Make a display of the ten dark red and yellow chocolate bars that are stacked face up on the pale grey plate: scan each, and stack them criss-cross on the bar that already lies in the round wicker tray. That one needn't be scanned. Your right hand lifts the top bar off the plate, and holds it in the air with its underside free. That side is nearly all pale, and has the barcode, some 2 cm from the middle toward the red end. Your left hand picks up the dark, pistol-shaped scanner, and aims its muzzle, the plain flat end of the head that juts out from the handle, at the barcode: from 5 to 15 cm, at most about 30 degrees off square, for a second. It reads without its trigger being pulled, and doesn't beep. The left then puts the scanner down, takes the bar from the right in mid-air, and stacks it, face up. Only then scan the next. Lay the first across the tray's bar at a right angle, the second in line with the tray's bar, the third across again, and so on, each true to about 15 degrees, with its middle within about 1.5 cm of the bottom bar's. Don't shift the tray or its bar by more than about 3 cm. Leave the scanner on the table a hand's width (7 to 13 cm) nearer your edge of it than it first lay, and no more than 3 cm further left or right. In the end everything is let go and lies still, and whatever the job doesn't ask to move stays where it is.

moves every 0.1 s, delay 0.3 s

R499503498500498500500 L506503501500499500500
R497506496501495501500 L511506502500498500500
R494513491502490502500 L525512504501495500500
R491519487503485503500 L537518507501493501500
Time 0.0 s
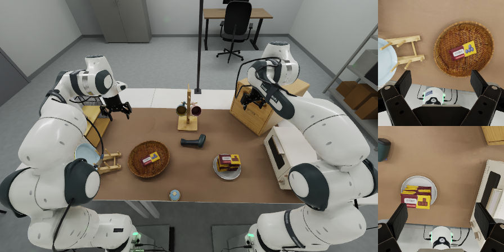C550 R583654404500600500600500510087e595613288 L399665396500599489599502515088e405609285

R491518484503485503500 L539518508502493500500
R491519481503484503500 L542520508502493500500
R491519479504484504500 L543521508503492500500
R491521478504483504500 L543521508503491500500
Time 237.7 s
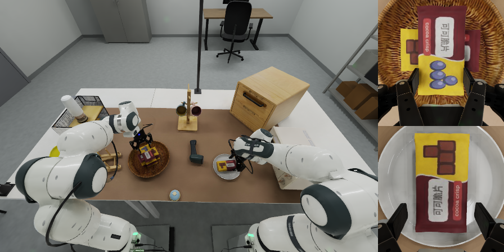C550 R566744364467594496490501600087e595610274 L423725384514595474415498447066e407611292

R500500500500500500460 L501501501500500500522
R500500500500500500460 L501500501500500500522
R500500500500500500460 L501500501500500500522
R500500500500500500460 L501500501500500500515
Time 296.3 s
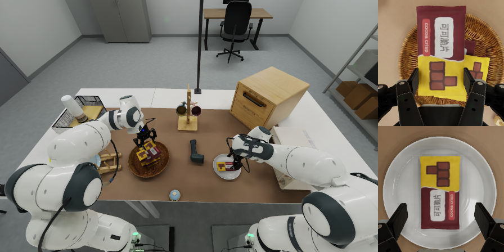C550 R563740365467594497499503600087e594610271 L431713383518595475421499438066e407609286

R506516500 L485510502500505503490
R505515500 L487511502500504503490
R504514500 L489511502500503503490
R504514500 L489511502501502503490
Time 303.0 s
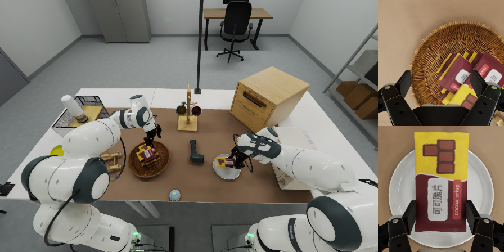C550 R562734364456590499502502600066e596610266 L445716391517597483469489406087e410611291

R491479508503500511490 L527503496499472504500
R491479508503500511490 L527503496499472504500
R490478508503500511490 L527504497499472504500
R490478509503500512490 L525505498499472504500
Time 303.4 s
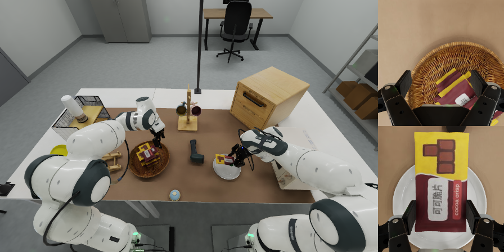C550 R559728365447585501504502600066e597610263 L454717391518598487497488401087e412611291

R490478509503500512490 L524506499499472505500
R491479509503500512490 L524507500499472505500
R491479509503500511490 L523507501499473506500
R491479509503500511490 L523507502499473506500
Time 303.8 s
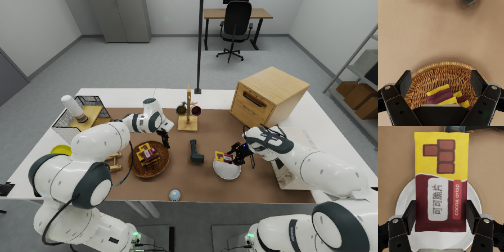C550 R557723366439579503506501600066e598610262 L463718391518598491525487404087e413611291

R491479509503500511490 L524506504499473506500
R491479509504500511490 L524505505500473506500
R492479509504500511490 L525505507500473506500
R492479509504500511490 L525505507499472506500
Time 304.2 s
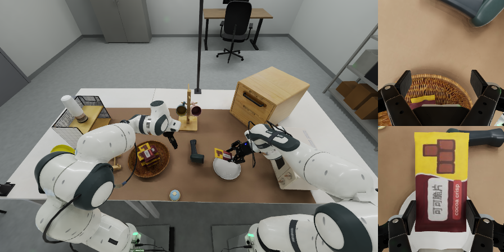C550 R554717367431573504507502600066e598610261 L471719390515599494551487415087e415611292

R492479509503501512490 L526505507499472506500
R492479509503501512490 L526505508499473506500
R492479509504501511490 L526505508500473506500
R492479509504501511490 L526505509500473506500
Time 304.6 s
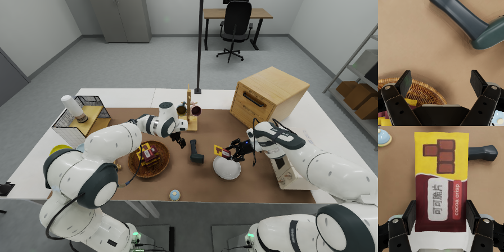C550 R551712367425565506509502600066e599610259 L480721390512599497573490433087e418613294

R492479509504501511490 L526505508499473506500
R492479509504501511490 L526505508499473506500
R493479510504501511490 L525505508499472506500
R496485509504501508490 L516504506498480505500
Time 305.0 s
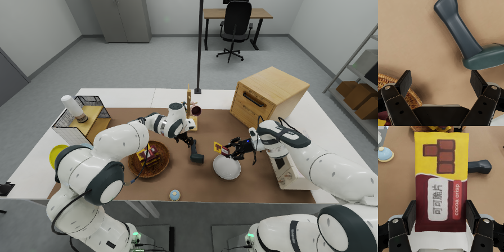C550 R549706368418557508511502599066e600610259 L489722391508600500589493456087e422615298

R496486509503501507490 L513503505498482505500
R496487509503501507490 L510502505498483506500
R496487509503501507490 L510500505498483506500
R498490508504500506490 L506500504498488505500
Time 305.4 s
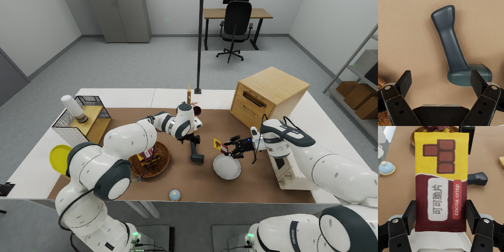C550 R547702369414551509512502599066e601610258 L497724392505600501597495478087e426617301

R499491508504500505490 L505500504499490505500
R499492508504500505490 L502500504499491505500
R498492508504501505490 L502500504499491505500
R498492508504501505490 L502499503499491505500
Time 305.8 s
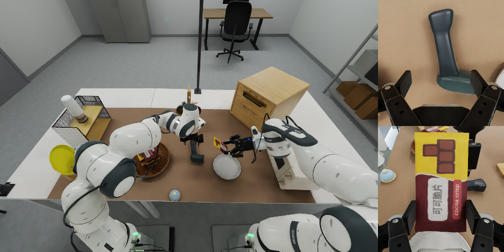C550 R545699369412546510513503599066e601610258 L501724392503600500600497491087e429619304

R498492508503501505490 L503500504499490505500
R499493507503500504490 L502500504499491505500
R500494507503500503490 L499499504499494504500
R501496507504500502490 L496499503499496504500
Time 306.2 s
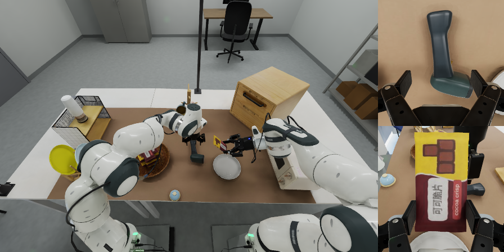C550 R544697370410543511513503599066e601610258 L504725392502600500600498501087e430621305

R501497508504500502490 L493498503499498504500
R501497508503501502490 L493498502499499504500
R501498507503501502490 L493498502499499503500
R501499506503500501490 L493498502499499503500
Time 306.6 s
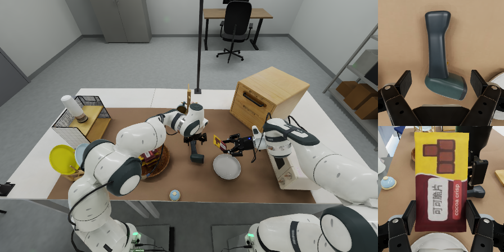C550 R544696370410542511513503599066e601610258 L505725393501600500600499506087e432622306

R501500505 L494498502
R500501504 L496499501
R500502503
R500503502
